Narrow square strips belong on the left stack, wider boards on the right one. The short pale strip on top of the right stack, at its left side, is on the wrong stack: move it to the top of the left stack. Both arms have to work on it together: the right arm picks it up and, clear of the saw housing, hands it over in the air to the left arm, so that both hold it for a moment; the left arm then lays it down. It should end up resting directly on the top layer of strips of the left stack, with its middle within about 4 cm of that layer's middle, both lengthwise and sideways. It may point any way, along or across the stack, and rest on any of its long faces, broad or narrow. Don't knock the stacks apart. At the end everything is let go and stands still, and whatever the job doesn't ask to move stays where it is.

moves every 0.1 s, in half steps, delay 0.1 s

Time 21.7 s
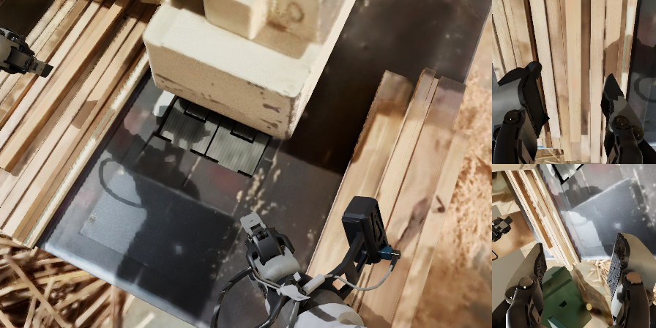C570 R501640277471569566536572440060e596585221 L413656348514594531588502453050e375594255

done
